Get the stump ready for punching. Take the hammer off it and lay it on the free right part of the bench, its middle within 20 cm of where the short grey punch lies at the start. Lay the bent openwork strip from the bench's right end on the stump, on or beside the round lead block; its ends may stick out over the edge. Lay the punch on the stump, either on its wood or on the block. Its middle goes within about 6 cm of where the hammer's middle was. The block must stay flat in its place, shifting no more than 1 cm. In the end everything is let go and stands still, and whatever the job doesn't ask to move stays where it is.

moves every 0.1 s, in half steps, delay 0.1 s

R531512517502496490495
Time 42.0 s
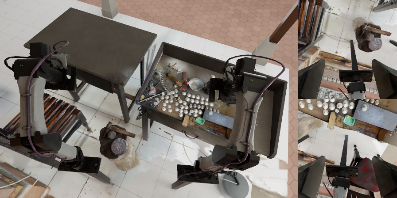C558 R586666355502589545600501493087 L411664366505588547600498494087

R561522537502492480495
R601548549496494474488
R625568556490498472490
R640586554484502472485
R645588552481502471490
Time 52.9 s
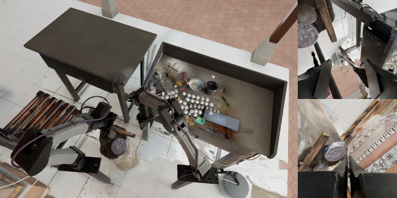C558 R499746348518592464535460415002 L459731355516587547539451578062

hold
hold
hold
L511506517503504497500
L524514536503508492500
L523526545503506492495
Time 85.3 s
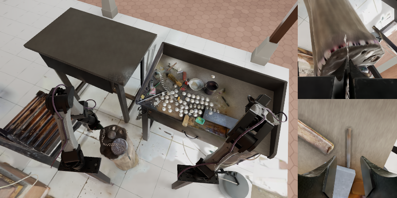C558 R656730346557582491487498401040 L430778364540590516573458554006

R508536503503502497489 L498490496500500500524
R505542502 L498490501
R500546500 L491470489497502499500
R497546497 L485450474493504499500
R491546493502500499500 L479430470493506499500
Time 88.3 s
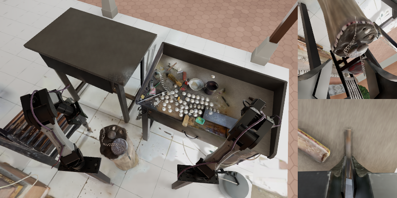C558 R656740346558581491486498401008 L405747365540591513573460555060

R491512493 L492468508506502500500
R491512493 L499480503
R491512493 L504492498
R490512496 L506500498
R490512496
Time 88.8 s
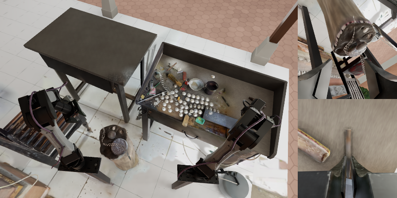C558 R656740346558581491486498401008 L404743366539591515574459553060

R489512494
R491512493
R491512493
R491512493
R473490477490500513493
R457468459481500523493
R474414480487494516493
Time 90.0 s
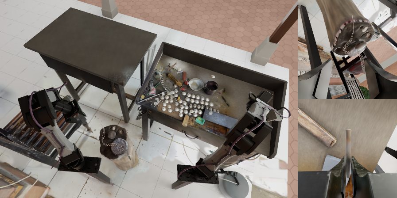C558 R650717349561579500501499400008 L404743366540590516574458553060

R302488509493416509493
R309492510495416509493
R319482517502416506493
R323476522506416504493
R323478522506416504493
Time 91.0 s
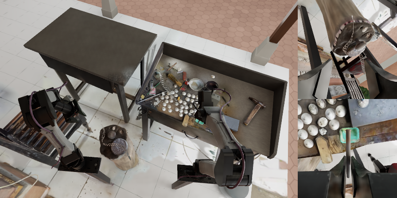C558 R579717358532582548586495449008 L404743366540590516574458553060

R312490522509410507493
R309498526510410509493
R305508525510410509493
R303510526511410511493
R300512525514410512493
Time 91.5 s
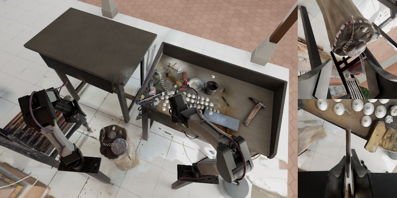C558 R540723359499583555599494509008 L404743366540590516574458553060

R298510526515412515493
R299516521513412516493
R301524516511412517493
R306536507509410516493
R311544499506410515493
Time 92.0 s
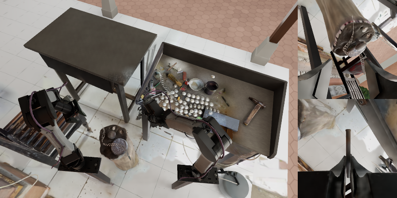C558 R507737359474585546582495557008 L404743366540590516574458553060

R312548496504410516493
R311548494504410516493
R313546504506420519493
R316546512509432522493
R343552513507450523493
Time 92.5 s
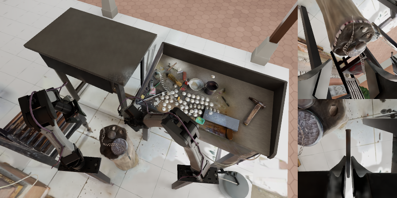C558 R476756358457586528549496587008 L404743366540590516574458553060

R369558509507464521493
R405568501502474516493
R425574497502480514493
R439558495502482514493
R445540497502484516493
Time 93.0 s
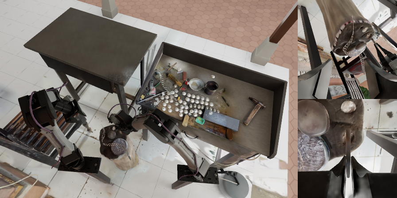C558 R464777358454586523539497592008 L404743366540590516574458553060

R449520502502486516493
R450510504502486516493
R457504501501488513493
R467500494498488512493
R471500493498488510493
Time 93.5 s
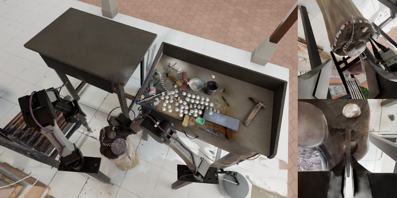C558 R461781359452584524539496592008 L404743366540590516574458553060

R473500492497488508493
R475500491497488508493
R475500491497488508493
R478500490499488507493
R481500491498490505493
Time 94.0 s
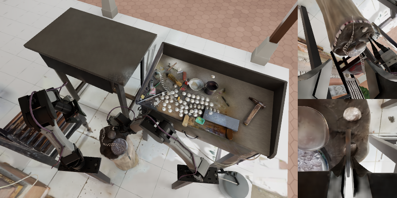C558 R460781359451584523538497592008 L404743366540590516574458553060

R481500491498490505493
R485500491498492505493
R491500493497494503493
R495500493
R496500495
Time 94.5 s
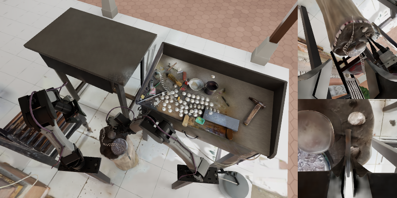C558 R458781358448583521535498594008 L404743366540590516574458553060

R498500496
hold
hold
hold
hold
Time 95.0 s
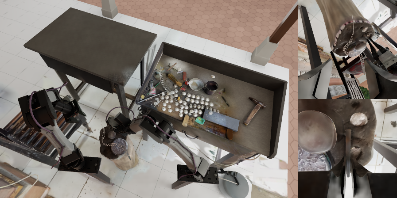C558 R458781358447583520534499594008 L404743366540590516574458553060

R500500500500500500514
R500500500500500500510
R500500500500500500507
R504500505
R504500505
R504500505
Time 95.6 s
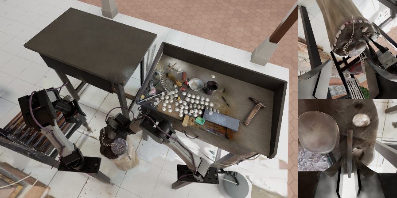C558 R457781357447582519533500594017 L404743366540590516574458553060

R504500505
R523478497501500497500
R540458488500500496500
R569422478498498494505
R587386475497496493505
R586350492499498498519
R548368510503498503516
R552372511502498504509
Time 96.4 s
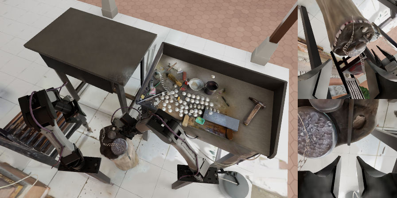C558 R471766353450585517532500595036 L404743366540590516574458553060

R564382503501498502515
R585372497497500499515
R569368510502502506517
R550376516506502508509
R535422501502498506505
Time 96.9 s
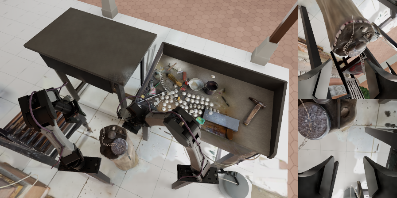C558 R480746358447582521534498594059 L404743366540590516574458553060

R528460488
R523482482
R520482485
R517480489
R516478491
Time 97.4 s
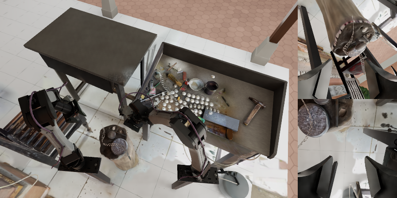C558 R482744357448583519533499594059 L404743366540590516574458553060

R513476495
R504476500
R501484502
hold
R503506497
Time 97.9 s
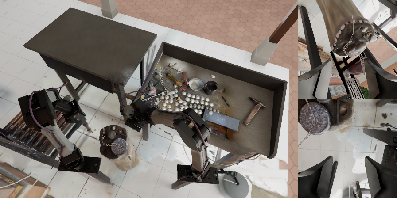C558 R484740356446582519533499594059 L404743366540590516574458553060

R502504499
hold
hold
hold
hold
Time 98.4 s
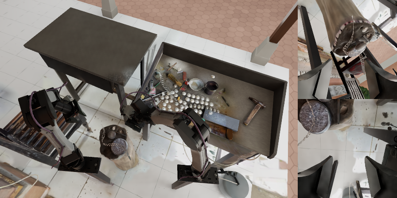C558 R484740356447583519533499594059 L404743366540590516574458553060

hold
hold
hold
hold
hold
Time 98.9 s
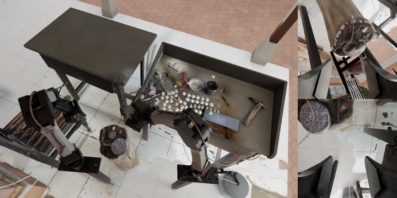C558 R484740356447583519533499594059 L404743366540590516574458553060

hold
hold
hold
hold
hold
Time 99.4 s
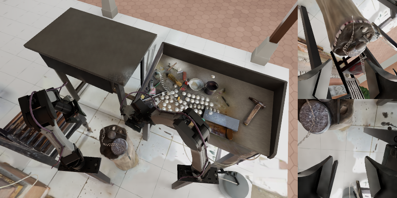C558 R484740356447583519533499594059 L404743366540590516574458553060

done
